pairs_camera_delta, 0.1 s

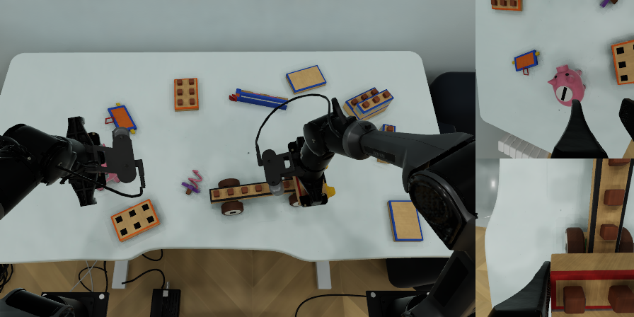R 143 52 813, -1 42 91, -14 -90 41, 95. L -252 8 671, 1 5 100, 16 99 -5, 42. Camera 854, 1 -40 -92

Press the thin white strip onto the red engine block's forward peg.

R: position x=+1 y=-3 z=+2 rotation rx=+0.9 ry=+0.2 rz=-0.1 grip=-41 | L: position x=+0 y=+2 z=+2 rotation rx=-0.5 ry=+0.0 rz=-0.1 grip=-1
